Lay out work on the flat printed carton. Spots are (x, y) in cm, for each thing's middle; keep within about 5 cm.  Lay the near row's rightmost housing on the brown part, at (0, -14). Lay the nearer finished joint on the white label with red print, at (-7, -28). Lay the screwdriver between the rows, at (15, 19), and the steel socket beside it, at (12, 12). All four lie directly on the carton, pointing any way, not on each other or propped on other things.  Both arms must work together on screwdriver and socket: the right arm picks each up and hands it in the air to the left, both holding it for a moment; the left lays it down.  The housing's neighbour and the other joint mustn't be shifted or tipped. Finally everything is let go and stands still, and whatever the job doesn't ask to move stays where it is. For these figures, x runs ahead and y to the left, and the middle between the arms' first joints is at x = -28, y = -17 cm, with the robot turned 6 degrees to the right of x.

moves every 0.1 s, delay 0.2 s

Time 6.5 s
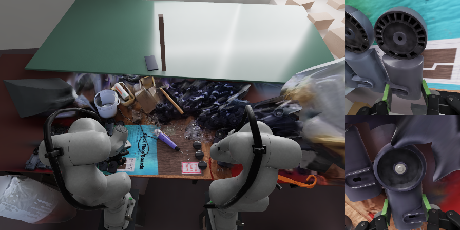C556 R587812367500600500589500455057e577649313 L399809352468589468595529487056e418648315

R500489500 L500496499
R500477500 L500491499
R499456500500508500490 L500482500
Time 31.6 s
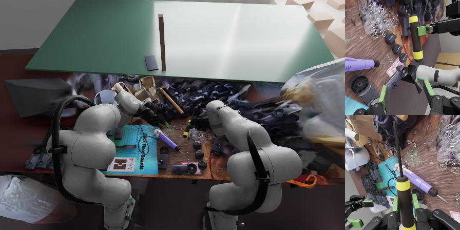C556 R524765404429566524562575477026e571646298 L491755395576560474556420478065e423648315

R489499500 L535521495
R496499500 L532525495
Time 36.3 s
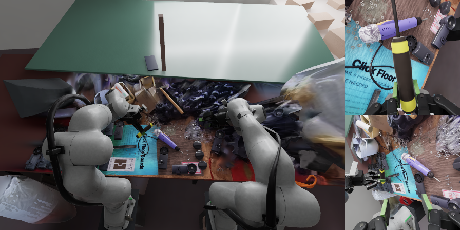C556 R543739394426564522561577481060e573648271 L448774395541587472550453427028e419648315

L436511499511515510490
L437511499511516510490
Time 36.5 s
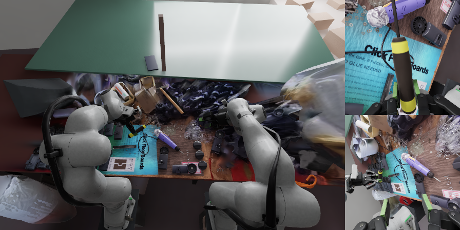C556 R543739394426564522561577481060e573648271 L434776396532591475544462418028e418647313

L437510499512516509490
L436511500512516509490
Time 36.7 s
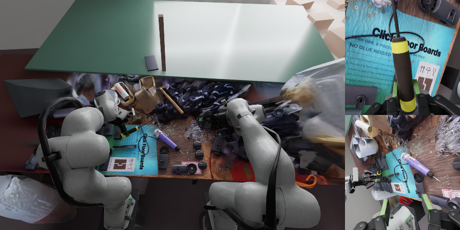C556 R543739394426564522561577481060e573648271 L421779396522595479536472411028e417647312

L436514499512516510490
L440517500511516510490
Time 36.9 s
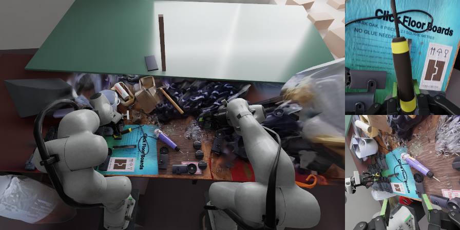C556 R543739394426564522561577481060e573648271 L407781397514598486526483405028e416647310

L454534499508512507490
L466549499505507504490
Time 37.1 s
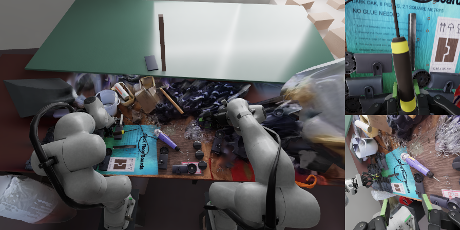C556 R543739394426564522561577481060e573648271 L394784397506600493515492401028e414647310

L486556502503503502490
L496549503
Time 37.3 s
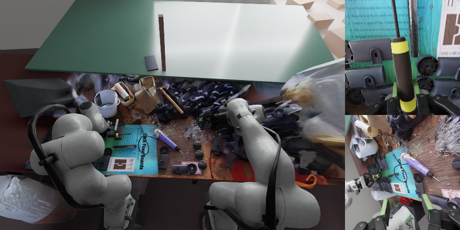C556 R543739394427564522561577481060e573648271 L385791397501600498507498400028e412648315

L502532501
L501521502
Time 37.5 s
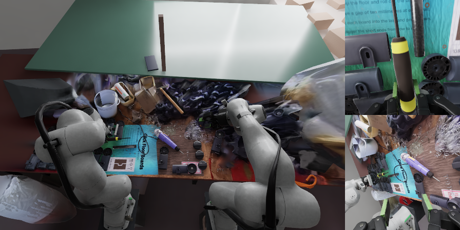C556 R543739394427564522561577481060e573648271 L382803397500600500506500400028e410651325

L500513501
L500511500
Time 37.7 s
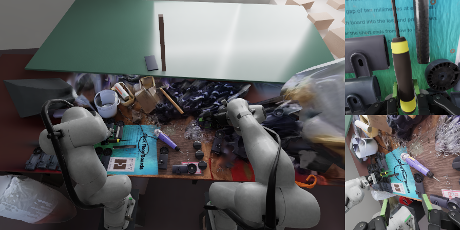C556 R543739394427564522561577481060e573648271 L383809397500600500506500400028e409654331

L501509500
L501507501
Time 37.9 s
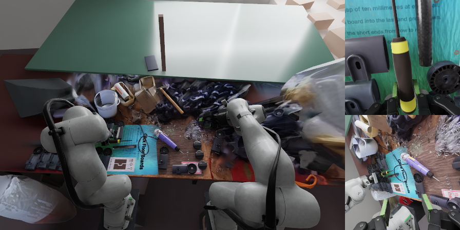C556 R543739394427564522561577481060e573648271 L383812397500600500506500400028e408655334

L500503501
hold
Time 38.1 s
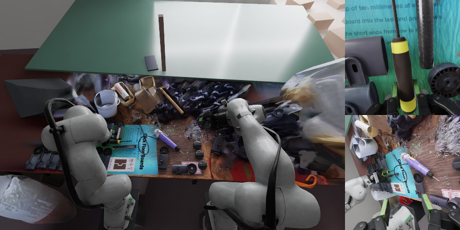C556 R543739394427564522561577481060e573648271 L383813397500600500506500400028e408656336

hold
hold
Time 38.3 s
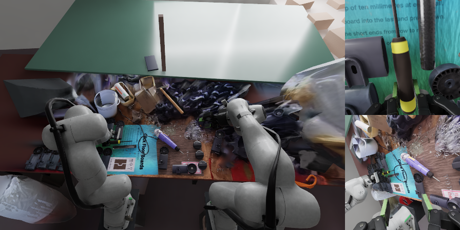C556 R543739394427564522561577481060e573648271 L383814397500600500506500400028e408656336

hold
hold
hold
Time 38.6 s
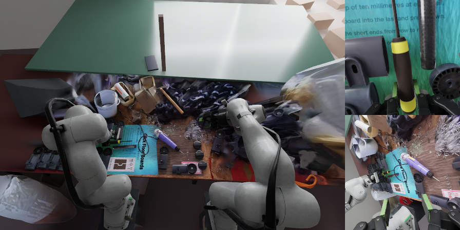C556 R543739394427564522561577481060e573648271 L383814397500600500506500400028e408656336

L501499499500500500516
L501499499500500500516
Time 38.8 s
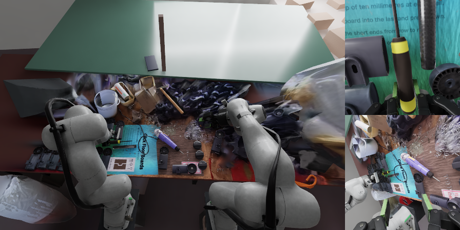C556 R543739394427564522561577481060e573648271 L383814397500600500506500400028e408656336

L500490500500500500516
L500481500500500500508
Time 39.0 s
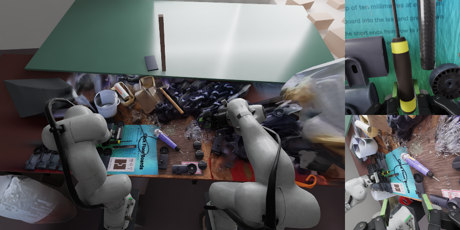C556 R543739394427564522561577481060e573648271 L383814397500600500506500400032e408656336

L500463499
L500452498
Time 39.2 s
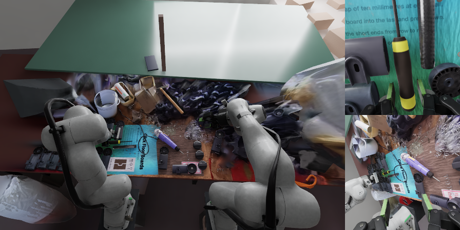C556 R543739394427564522561577481060e573648271 L383812398500600501506501400044e408655334

L500443498
L500442497
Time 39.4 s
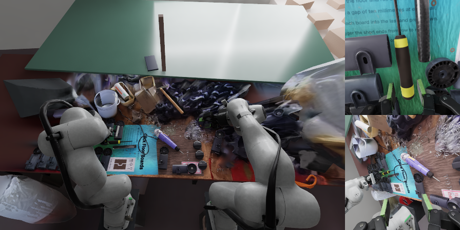C556 R543739394427564522561577481060e573648271 L383803398500600501506501400044e410652326

L500447498
L500450499
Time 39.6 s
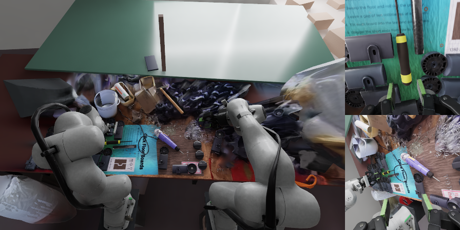C556 R543739394427564522561577481060e573648271 L383791398500600501506501400044e412648315

L499465499
L499476499
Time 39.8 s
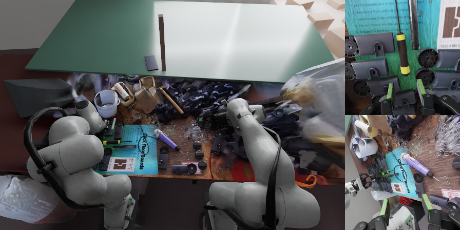C556 R543739394427564522561577481060e573648271 L383780398500600501506501400044e414646305

L499492499
L499498500
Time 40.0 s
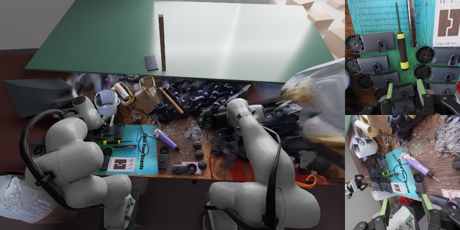C556 R543739394427564522561577481060e573648271 L383773397500600501506501400044e415646300

hold
hold
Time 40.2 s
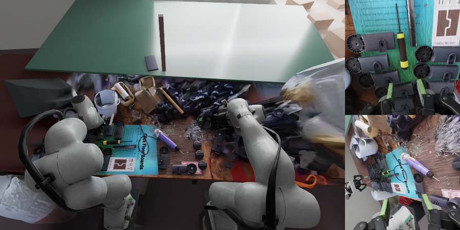C556 R543739394427564522561577481060e573648271 L383771397500600501506500400044e415646299

hold
hold
hold
